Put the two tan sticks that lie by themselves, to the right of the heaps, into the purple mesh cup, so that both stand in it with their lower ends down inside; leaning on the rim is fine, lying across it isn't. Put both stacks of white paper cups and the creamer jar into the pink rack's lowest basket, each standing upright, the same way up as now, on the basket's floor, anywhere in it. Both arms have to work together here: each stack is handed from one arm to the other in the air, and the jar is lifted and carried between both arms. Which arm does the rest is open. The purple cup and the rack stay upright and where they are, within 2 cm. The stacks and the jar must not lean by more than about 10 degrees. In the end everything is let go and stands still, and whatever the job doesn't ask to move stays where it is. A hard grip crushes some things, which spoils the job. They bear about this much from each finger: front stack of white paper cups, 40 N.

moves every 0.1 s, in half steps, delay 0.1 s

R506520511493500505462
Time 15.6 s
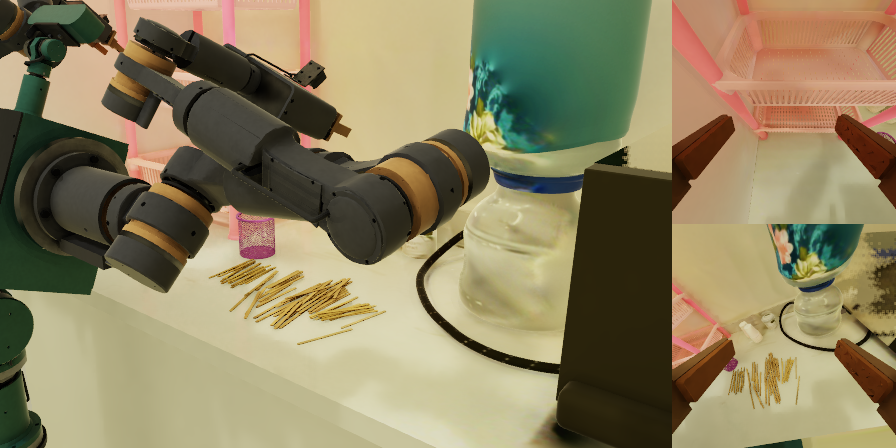C517 R500531465558540571564532430067e512533369 L370517644549562561578500438072e369508540

R512540519486498509462
R521572533472496518471
R527598547464496524482
R532616554457496529493
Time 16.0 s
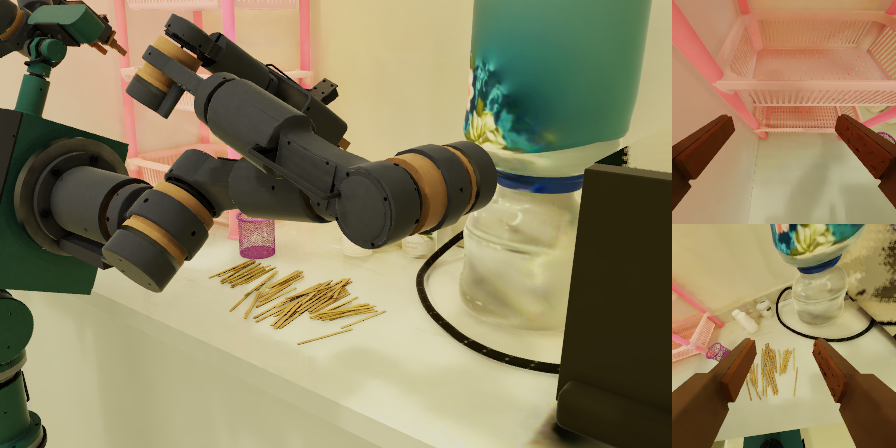C517 R504544472551557565562529427037e514530373 L370517644549562561578500438072e369507540

R533624555453496530500
R533626555453496530500
R533626555455494532500e533448582
R533624555455496532500e531444599
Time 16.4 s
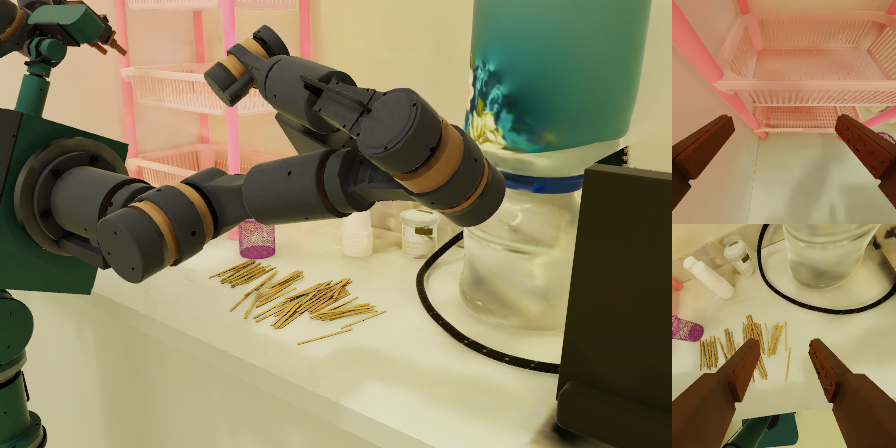C517 R512572487529587540559517421034e520519389 L370517644549562561578500438072e369507540

R533622555453496530500
R533620552453494530500
R532618554456494530500
R527610550466496523500
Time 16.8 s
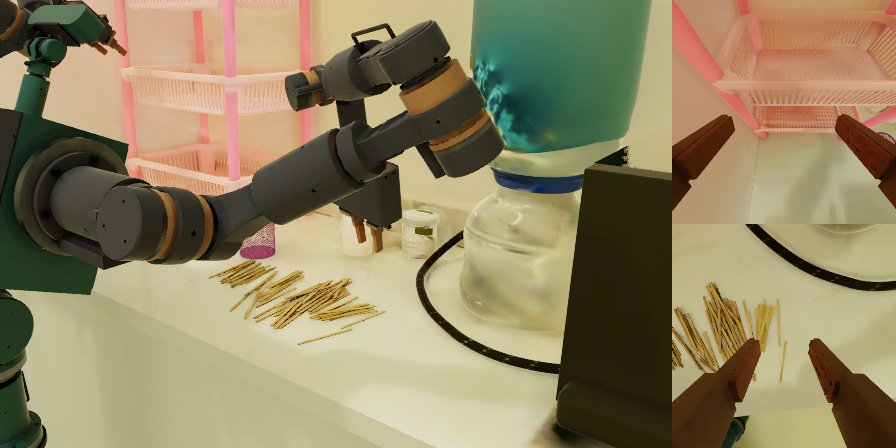C517 R519594497510598515560506420034e524511411 L370517644549562561578500438072e369507540

R526604546472498515500
R520590537482498511500
R514578532490498507500
R507554522
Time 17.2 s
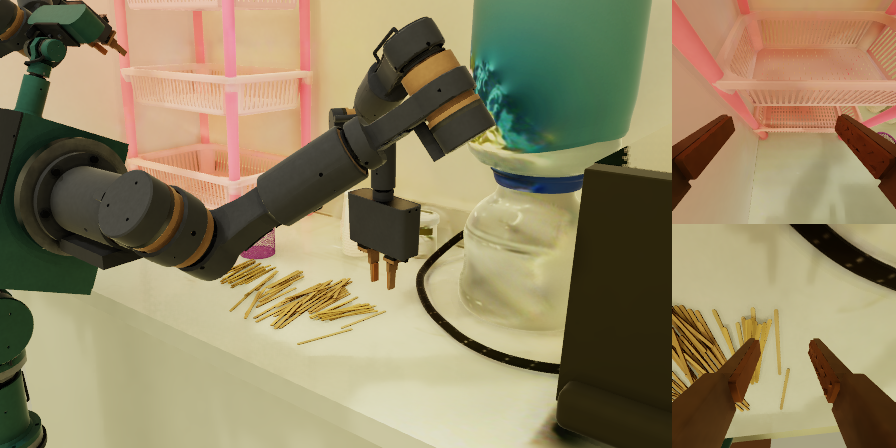C517 R524615506501600501560500420034e528511434 L370517644549562561578500438072e369507540

R503536514
R499516507
R496502502
R494498500
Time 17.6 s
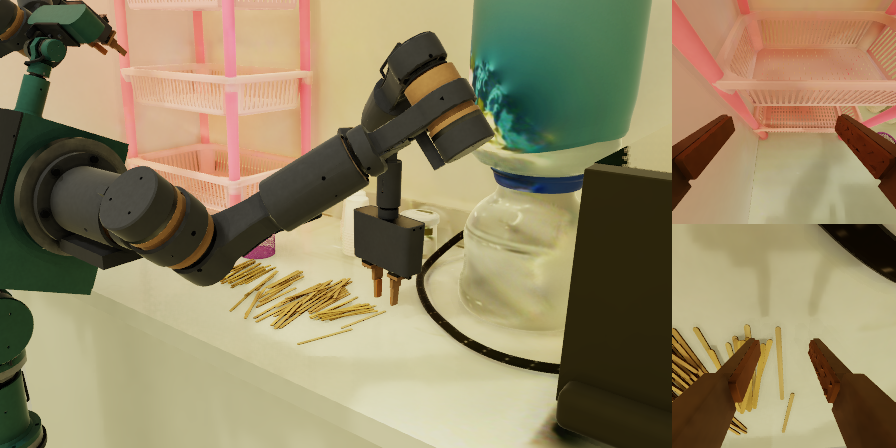C517 R525619507500600500560500420034e529514438 L370517644549562561578500438072e369507540

R496498502
hold
R500514492500498500486
R502528483500496500486
R502528486500498500493
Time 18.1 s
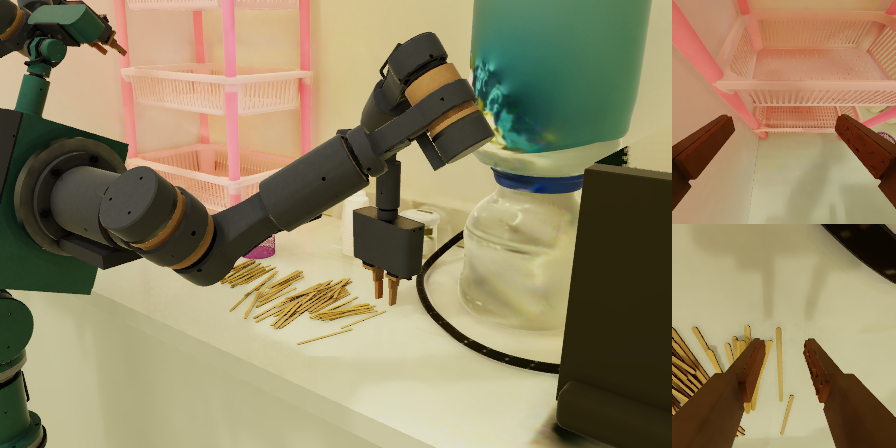C517 R525621506501600501562500421022e529515438 L370517644549562561578500438072e369507540

R500524492
R498514496
R499504499
hold
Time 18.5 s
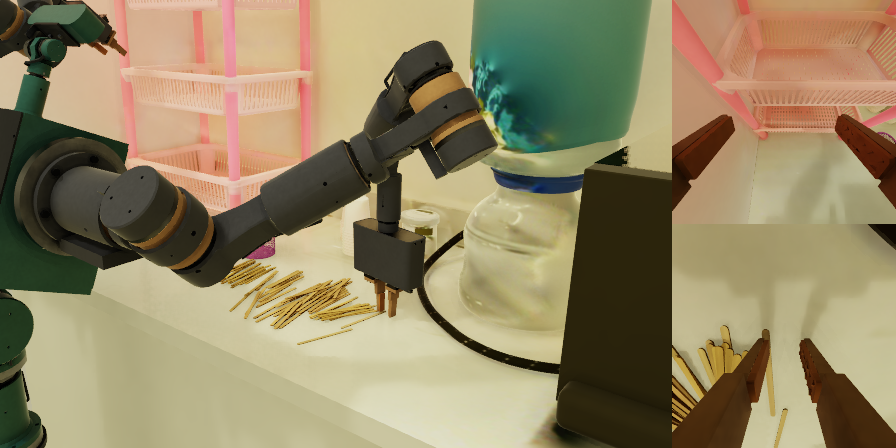C517 R525624505501600501562500421021e530517437 L370517644549562561578500438072e369507540

hold
R500502500
hold
R500504500
R500504500
R500504500
R500504500
R500506500
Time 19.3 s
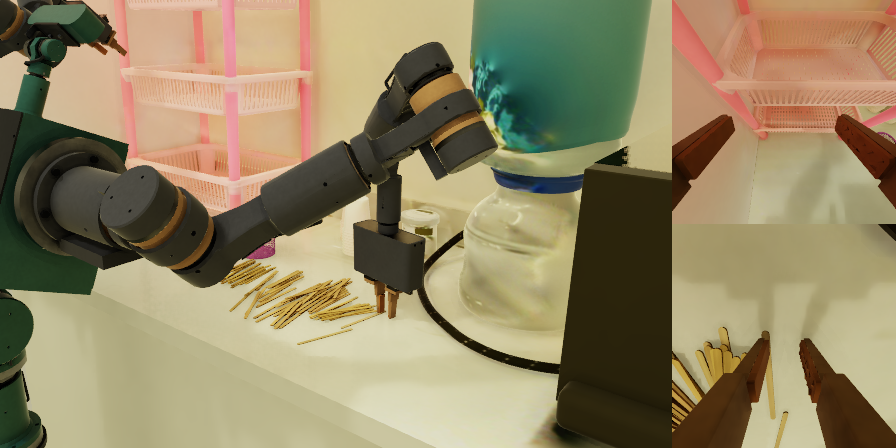C517 R525625505501600501562500421021e531517437 L370517644549562561578500438072e369507540

R500504500
R500500500
hold
R500500500
R499498499
R499496499
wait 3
R503500497500504500500
R504500493500510500500
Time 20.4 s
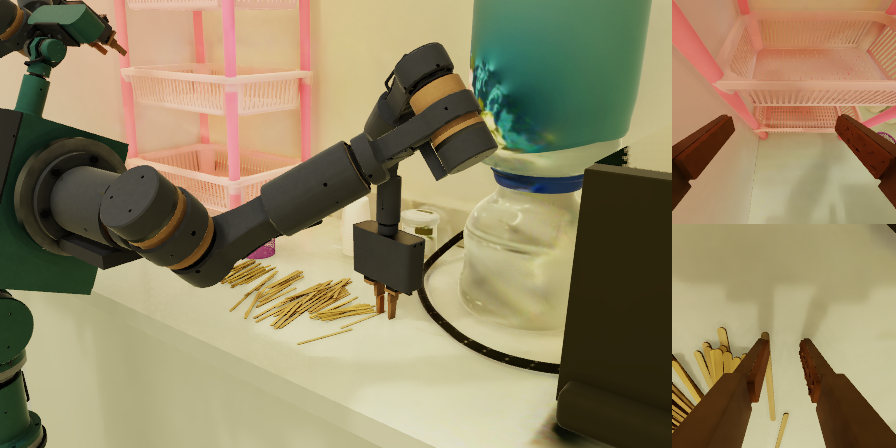C517 R525625505501600501561500421021e531517437 L370517644549562561578500438072e369507540

R507500487500518500500
R508500483500522500500
R508500483500520500500
R507500487500516500500
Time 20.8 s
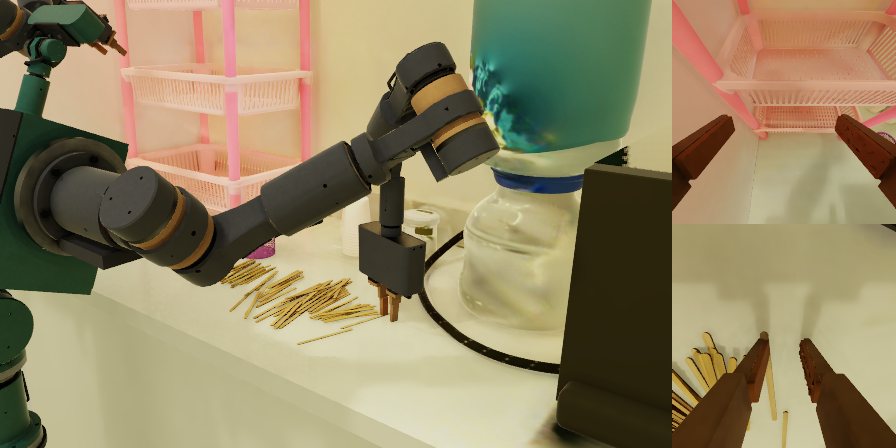C517 R527625502501600501548500412021e531517434 L370517644549562561578500438072e369507540

R504500493500506500500
R500498497
R497480506
R495462514
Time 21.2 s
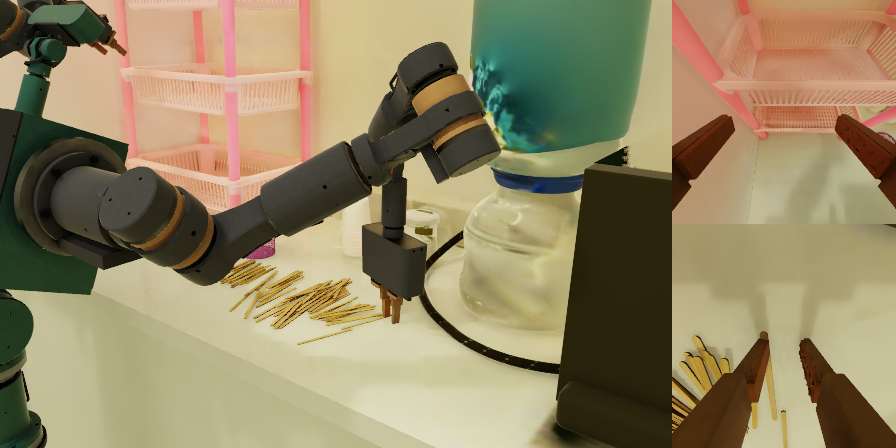C517 R527624500500600500546500411021e530516433 L370517644549562561578500438072e369507540

R494460521
R494466524
R496482513
R500494503
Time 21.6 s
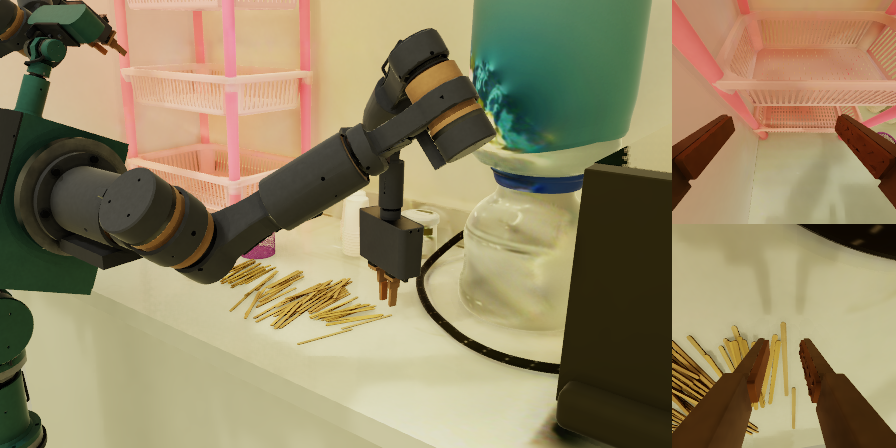C517 R526617505501600500546500411021e529513435 L370517644549562561578500438072e369507540

hold
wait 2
R505518488500496500500
R509536478500492500500
R506538479
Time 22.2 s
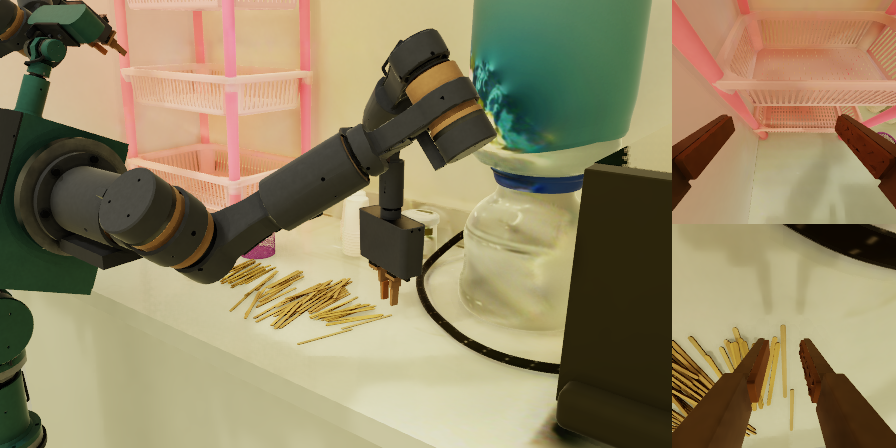C517 R527621502501600501549500413021e530514434 L370517644549562561578500438072e369507540

R504532487
R501516496
R500504497
hold
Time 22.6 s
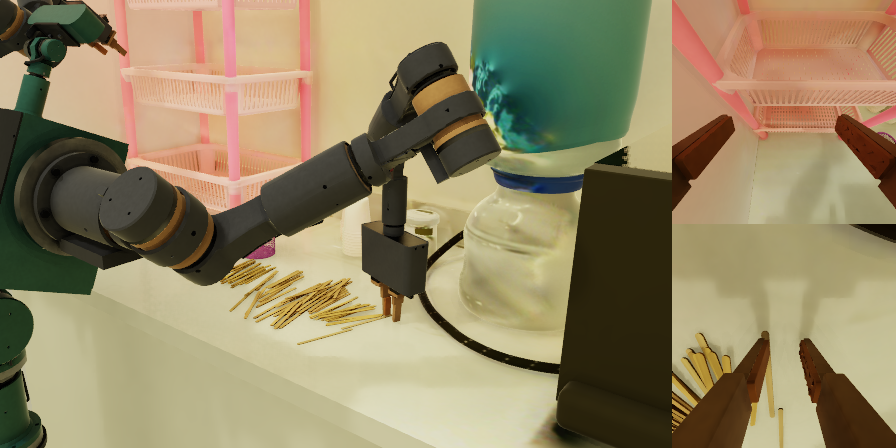C517 R527624501501600500550500413021e531517433 L370517644549562561578500438072e369507540

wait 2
R500502500
R500504500
R500504500
R500504500
hold
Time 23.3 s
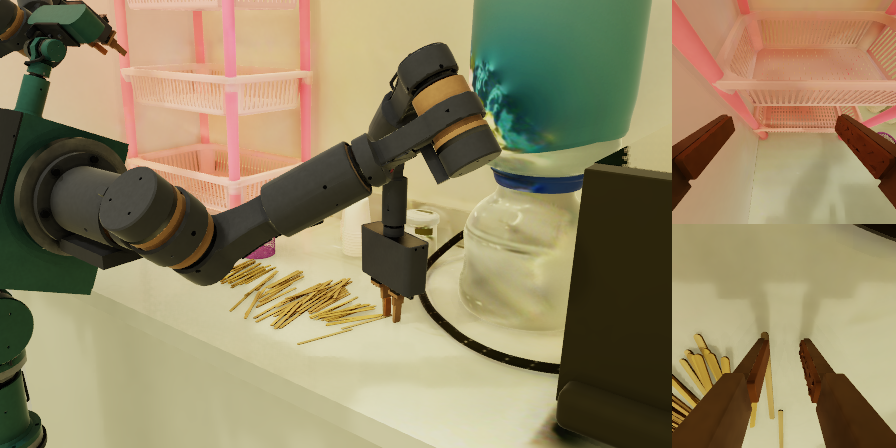C517 R527625501501600501550500413021e531517433 L370517644549562561578500438072e369507540

R500504500
R500504500
R500500500
hold
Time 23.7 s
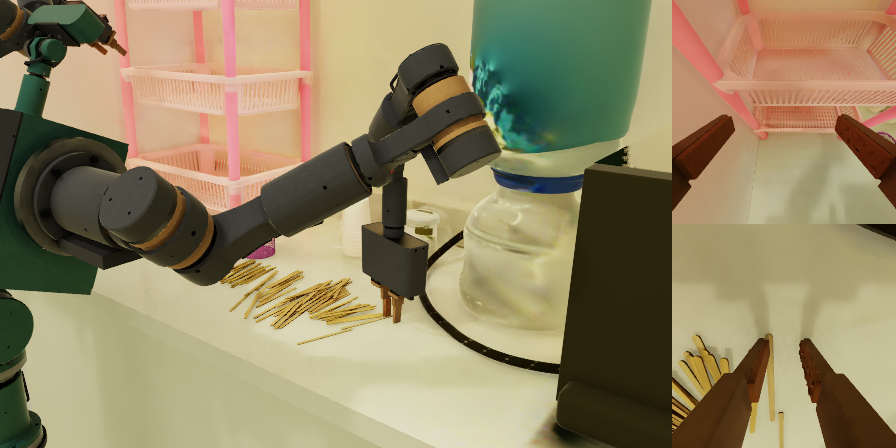C517 R527625501501600501550500413021e531517433 L370517644549562561578500438072e369507540

hold
R500498500
R500496500
hold
